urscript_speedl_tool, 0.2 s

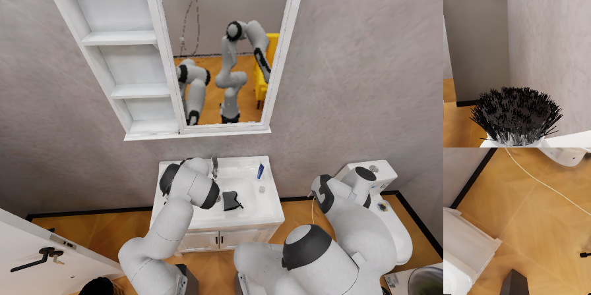R 515 854 372, 0 100 0, 63 0 -78, 78. L -357 1068 602, -93 33 13, 14 2 99, 40. Camera 1116, 0 76 66, 100 0 0

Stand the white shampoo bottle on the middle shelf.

speedl(in_tool([0.000, 0.000, 0.000, 0.00, 0.00, 0.00]), a=5) # right
rq_move(1) # right
speedl(in_tool([0.019, -0.002, -0.009, 0.00, -0.01, 0.01]), a=5) # left
rq_move(255) # left
